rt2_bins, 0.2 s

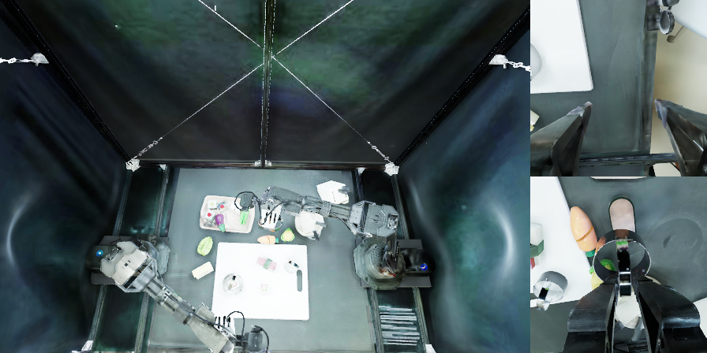R 145 -40 140, 0 -2 -100, 98 -18 0, 11. L -258 123 138, 1 3 -100, -100 2 -1, 61. Camera -211 12 1240, 43 -2 -90, 1 -100 2

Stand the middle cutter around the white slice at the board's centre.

0 107 136 128 128 128 128 255 128 128 128 128 128 128 2
